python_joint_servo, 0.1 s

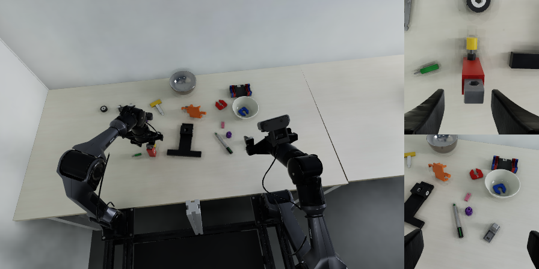R joints 6 33 -48 10 59 -10, 186 -253 319, 75 17 -64, 22 -98 -1, 100. L joints -25 99 -67 1 61 -15, 295 178 116, 0 1 -100, -16 -99 -1, 46. Camera -156 -33 998, 47 -3 -88, -9 -100 -1
right.servo_j([0.110, 0.584, -0.829, 0.167, 1.033, -0.172])
right.gripper.move(0.100)
left.servo_j([-0.437, 1.735, -1.161, 0.021, 1.062, -0.268])
left.gripper.move(0.046)

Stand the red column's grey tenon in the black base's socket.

left.servo_j([-0.439, 1.745, -1.158, 0.004, 1.042, -0.269])
